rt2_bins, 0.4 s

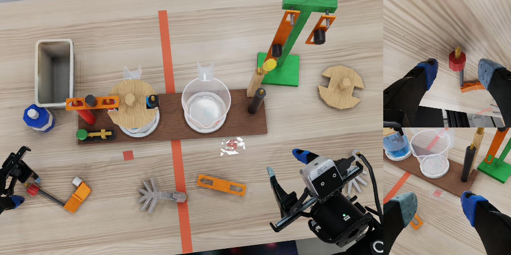R 211 -180 170, 80 37 -47, 43 -90 1, 45. L 257 293 27, -2 -27 -96, 68 -71 18, 43. Camera 132 -15 817, 24 -4 -97, -15 -99 0

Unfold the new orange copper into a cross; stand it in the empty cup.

0 108 182 111 127 139 136 152 128 126 124 128 128 128 255
